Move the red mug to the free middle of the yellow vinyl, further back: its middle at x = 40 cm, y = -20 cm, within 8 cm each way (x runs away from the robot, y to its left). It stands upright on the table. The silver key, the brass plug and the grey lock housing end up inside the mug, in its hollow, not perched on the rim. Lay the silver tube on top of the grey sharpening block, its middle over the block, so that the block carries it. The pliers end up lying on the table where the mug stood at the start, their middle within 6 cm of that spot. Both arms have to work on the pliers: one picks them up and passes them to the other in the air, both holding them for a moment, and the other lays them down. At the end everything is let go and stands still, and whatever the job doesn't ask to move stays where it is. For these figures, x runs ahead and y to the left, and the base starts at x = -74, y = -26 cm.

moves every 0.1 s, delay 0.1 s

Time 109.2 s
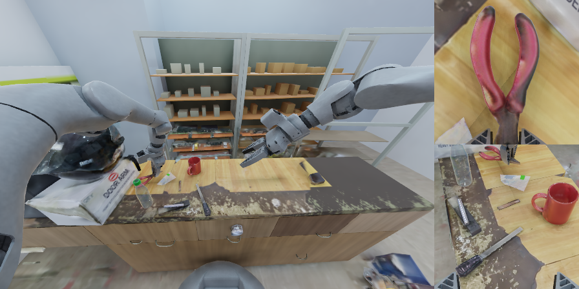C533 R528585352435574518526500596080e631512269 L403648388469595505435475572022e443518319 E500533

L491506489497501500490
L491507489497501500490e489501499
L490507489497502500490
L494507489
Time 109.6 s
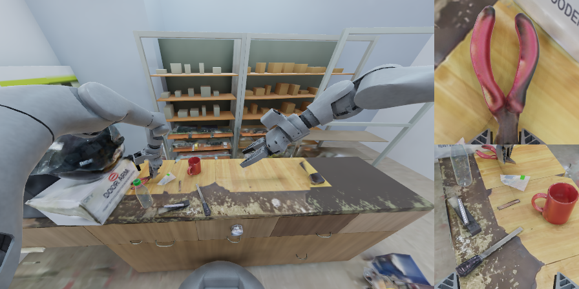C533 R528585352435574518526500596080e631512269 L399649385468595502437477574022e441518319 E500533

L495509492
L493510494498500499490
L492513492
L492513493498501500490
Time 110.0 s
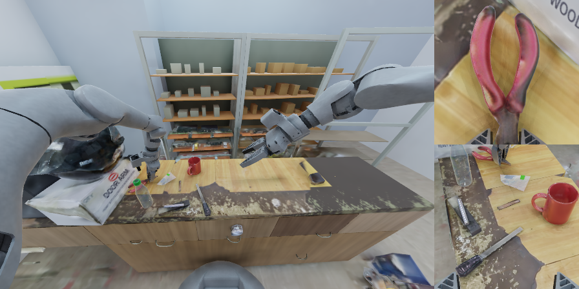C533 R528585352435574518526500596080e631512269 L397652382469595500437479575022e439519319 E500533

L492512494
L496509496
L498507498
L500505499
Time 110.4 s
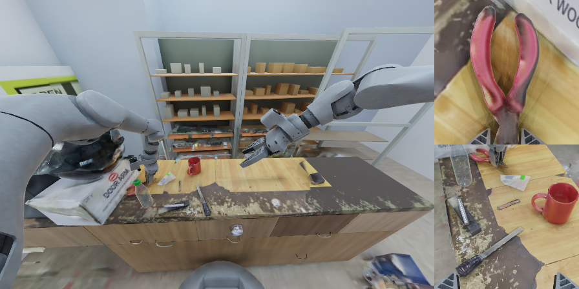C533 R528585352435574518526500596080e631512269 L394656380469595499437480575022e438522319 E500533

L500504500
L501503500500500500515
L502502500499500500515
L502501500499501500512
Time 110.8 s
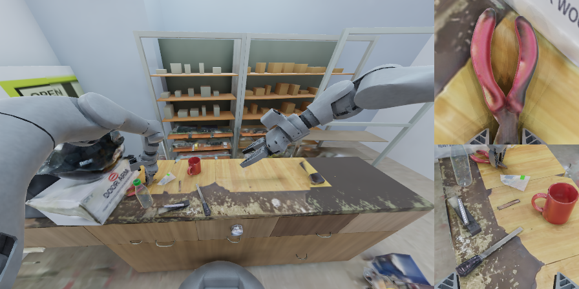C533 R528585352435574518526500596080e631512269 L394657380469595499437480575028e438523319 E500533

Le496500500
L501502498e495499499
L500502496
hold
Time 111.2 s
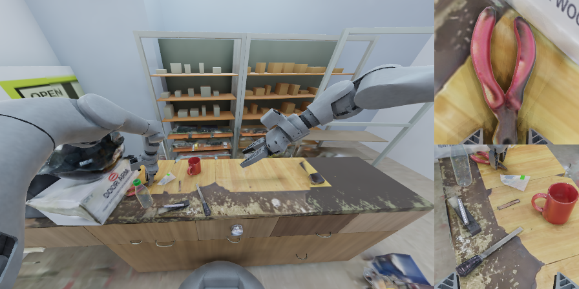C533 R528585352435574518526500596080e631512269 L394657380468595499438480576034e438523319 E500533

L505490501
L508479500
L514466500
L518459499
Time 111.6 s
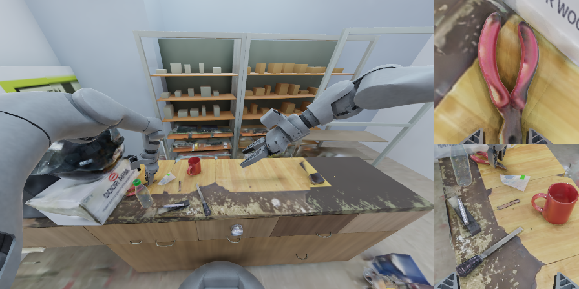C533 R528585352435574518526500596080e631512269 L396653379468595498438481576034e438519318 E500533

L522456500
L523456499
L524457499
L524457499
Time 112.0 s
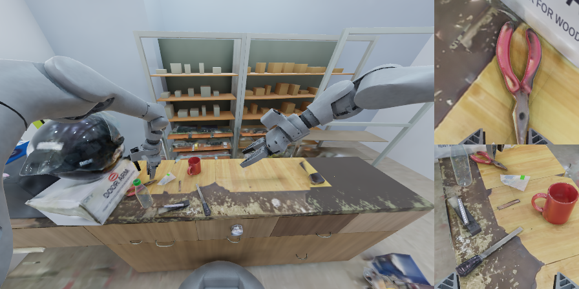C533 R528585352435574518526500596080e631512269 L404637377469595498438481576034e438506316 E500533

L516473501
L507488503
L502497501
L502498501
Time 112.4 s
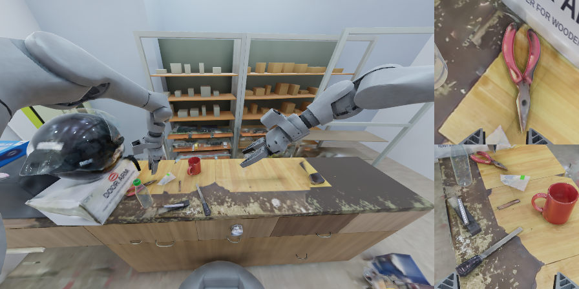C533 R528585352435574518526500596080e631512269 L409629377468595498438481576034e439499313 E500533

L501499501
hold
hold
hold
hold
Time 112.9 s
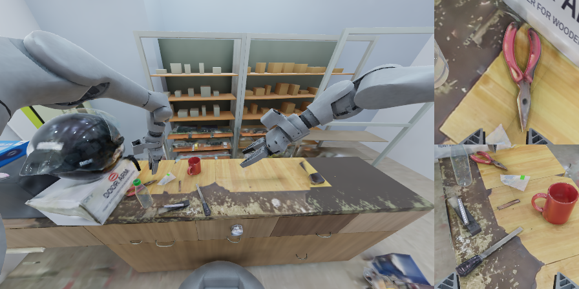C533 R528585352435574518526500596080e631512269 L409629377469595498438481576034e439499313 E500533

hold
hold
hold
hold
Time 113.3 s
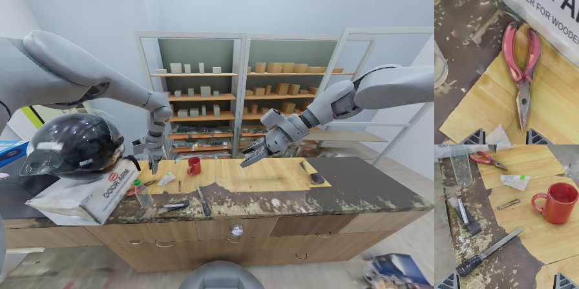C533 R528585352435574518526500596080e631512269 L409629377469595498438481576034e439499313 E500533

hold
hold
hold
hold
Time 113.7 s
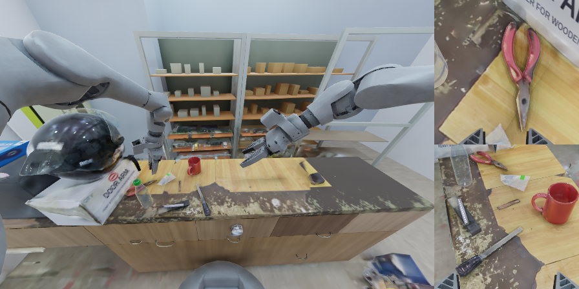C533 R528585352435574518526500596080e631512269 L409629377469595498438481576034e439499313 E500533

hold
hold
hold
hold
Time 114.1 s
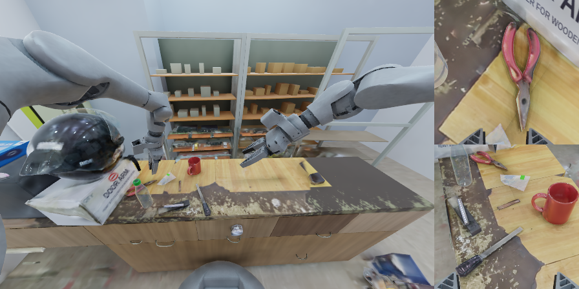C533 R528585352435574518526500596080e631512269 L409629377469595499438481576034e439499313 E500533

done
